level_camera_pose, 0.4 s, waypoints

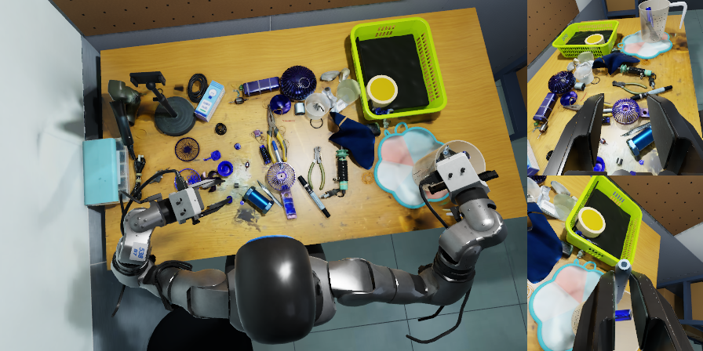R 377 628 144, 0 53 85, 76 -55 35, 11. L -83 648 73, 87 33 37, 34 15 -93, 34. Camera 941, 0 99 16, 100 0 0
R594657286500553585576445535011 L479662268587533537534515407034

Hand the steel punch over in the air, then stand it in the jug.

R599658287505555584575443533000 L479662268586533538535515408034
